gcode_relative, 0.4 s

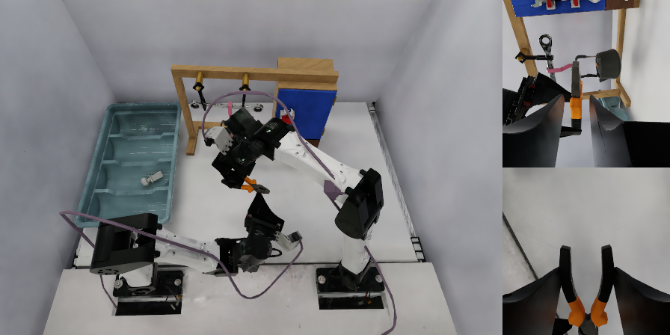R 260 46 208, 10 55 -83, 91 -38 -15, 56. L 189 -29 196, 92 -37 -11, -10 7 -99, 29. Camera -167 10 942, 53 -2 -85, -2 -100 1

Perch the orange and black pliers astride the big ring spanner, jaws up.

T1 G91 G1 X0.0 Y0.0 Z0.0 A0.0 B0.0 C0.0 S15.2
T2 G91 G1 X-0.2 Y0.3 Z-0.3 A0.0 B0.0 C0.0 S29.4
